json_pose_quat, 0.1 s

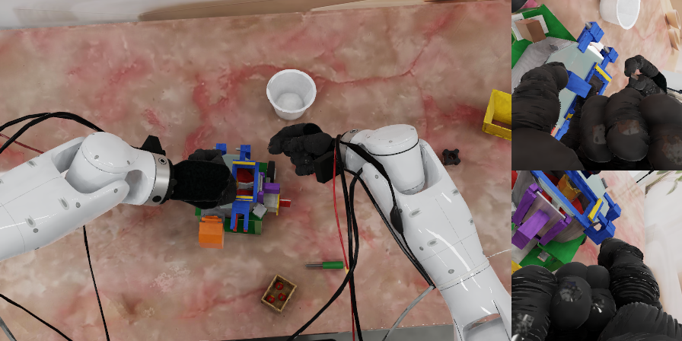R 509 -86 188, 39 92 6, -25 5 97, 0, tips 24 -140 188, 14 -152 189, 8 -122 129, 21 -120 123, 32 -118 111. L 453 17 191, 36 -8 -93, -14 -99 3, 27, tips -7 123 188, -9 165 191, -1 122 126, 9 123 120, 18 125 100. Camera 79 -20 1214, 34 -3 -94, -9 -100 0
{"right": {"position": [0.509, -0.086, 0.188], "rotation": [0.231, 0.050, 0.685, 0.689], "gripper": 0.000, "thumb": [0.024, -0.140, 0.188], "index": [0.014, -0.152, 0.189], "middle": [0.008, -0.122, 0.129], "ring": [0.021, -0.120, 0.123], "little": [0.032, -0.118, 0.111]}, "left": {"position": [0.453, 0.017, 0.191], "rotation": [0.029, 0.980, -0.067, 0.187], "gripper": 0.027, "thumb": [-0.007, 0.123, 0.188], "index": [-0.009, 0.165, 0.191], "middle": [-0.001, 0.122, 0.126], "ring": [0.009, 0.123, 0.120], "little": [0.018, 0.125, 0.100]}}

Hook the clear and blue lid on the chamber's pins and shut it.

{"right": {"position": [0.489, -0.098, 0.188], "rotation": [0.250, -0.020, 0.699, 0.670], "gripper": 0.013, "thumb": [0.019, -0.135, 0.193], "index": [0.012, -0.157, 0.192]}, "left": {"position": [0.453, 0.017, 0.190], "gripper": 0.032, "thumb": [-0.010, 0.120, 0.189], "index": [-0.010, 0.167, 0.192], "middle": [-0.001, 0.122, 0.125]}}
